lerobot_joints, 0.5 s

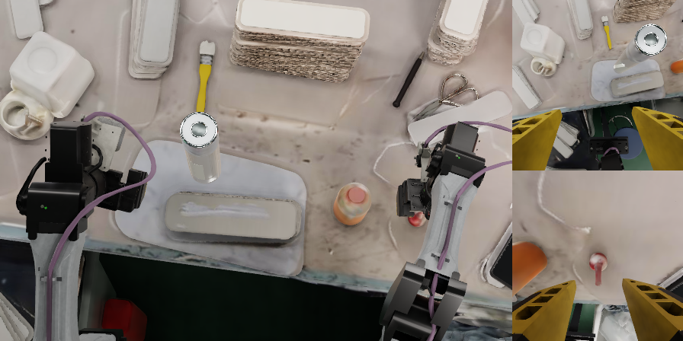R joints -5 128 112 -75 0 -19, 426 -269 72, -2 0 -100, 24 -97 -1, 61. L joints 14 77 97 -82 5 12, 277 281 297, 47 2 -88, 2 -100 -2, 94. Camera -16 -40 1476, 29 7 -95, 26 -96 1
{"right_j1.pos": -5.4, "right_j2.pos": 128.2, "right_j3.pos": 112.0, "right_j4.pos": -75.2, "right_j5.pos": 0.0, "right_j6.pos": -19.1, "right_grip.pos": 65, "left_j1.pos": 13.5, "left_j2.pos": 77.4, "left_j3.pos": 96.9, "left_j4.pos": -82.3, "left_j5.pos": 5.0, "left_j6.pos": 11.6, "left_grip.pos": 100}

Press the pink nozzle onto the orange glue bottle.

{"right_j1.pos": -5.3, "right_j2.pos": 127.5, "right_j3.pos": 104.6, "right_j4.pos": -68.0, "right_j5.pos": 0.1, "right_j6.pos": -19.1, "right_grip.pos": 66, "left_j1.pos": 13.5, "left_j2.pos": 77.4, "left_j3.pos": 96.9, "left_j4.pos": -82.3, "left_j5.pos": 5.0, "left_j6.pos": 11.6, "left_grip.pos": 100}
